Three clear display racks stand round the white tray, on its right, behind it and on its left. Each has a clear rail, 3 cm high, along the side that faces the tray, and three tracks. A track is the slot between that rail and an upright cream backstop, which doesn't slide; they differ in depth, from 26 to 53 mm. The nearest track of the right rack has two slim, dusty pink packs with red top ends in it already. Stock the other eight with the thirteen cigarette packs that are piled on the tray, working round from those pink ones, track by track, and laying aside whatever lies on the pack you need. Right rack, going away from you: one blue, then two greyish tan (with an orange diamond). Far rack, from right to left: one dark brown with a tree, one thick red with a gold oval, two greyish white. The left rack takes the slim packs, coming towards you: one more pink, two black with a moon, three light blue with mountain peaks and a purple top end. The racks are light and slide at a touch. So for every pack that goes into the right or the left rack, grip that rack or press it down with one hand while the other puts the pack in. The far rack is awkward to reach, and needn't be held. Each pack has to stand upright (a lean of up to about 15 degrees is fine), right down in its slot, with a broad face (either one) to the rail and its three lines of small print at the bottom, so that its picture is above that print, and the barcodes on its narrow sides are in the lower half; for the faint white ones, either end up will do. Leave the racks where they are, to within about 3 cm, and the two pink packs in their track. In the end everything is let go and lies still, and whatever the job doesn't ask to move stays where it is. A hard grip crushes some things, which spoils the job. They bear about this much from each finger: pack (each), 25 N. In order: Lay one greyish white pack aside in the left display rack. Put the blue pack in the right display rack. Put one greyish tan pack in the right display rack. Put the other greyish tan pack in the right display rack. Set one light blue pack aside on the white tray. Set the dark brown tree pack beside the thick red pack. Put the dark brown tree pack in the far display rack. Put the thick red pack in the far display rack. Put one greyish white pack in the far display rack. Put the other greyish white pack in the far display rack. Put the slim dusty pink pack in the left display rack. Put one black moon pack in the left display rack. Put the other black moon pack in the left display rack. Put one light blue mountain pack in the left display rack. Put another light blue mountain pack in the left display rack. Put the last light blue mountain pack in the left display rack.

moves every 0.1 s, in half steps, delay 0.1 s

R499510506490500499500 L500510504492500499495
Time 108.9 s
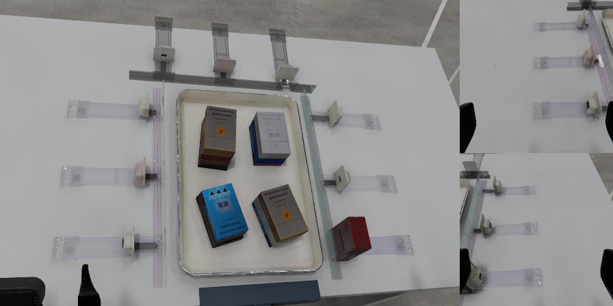C560 R630624291496549587600498506100 L474628278494558581600500507100

R499522512482500500500 L499520508482500498495
R498538520468498498500 L499532512468500496493
R497550524460498498500 L498542516460500498493
R497560526454498497500 L500546518454500497493
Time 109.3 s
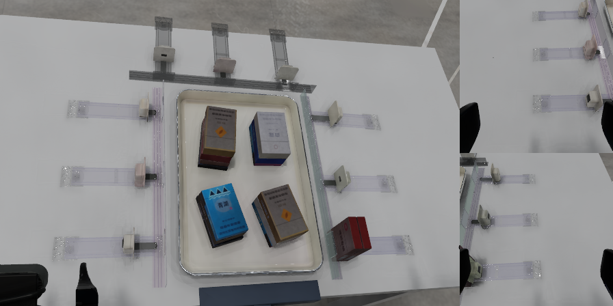C560 R630628293496558581600498507100 L474631279495566575600500507092

R495562526452496497500 L500544520452500497493
R492566533452492497500 L502534532454502497493
R487566541456488495500 L509522543456504495493
R478560554472478497495 L519494565472506495495
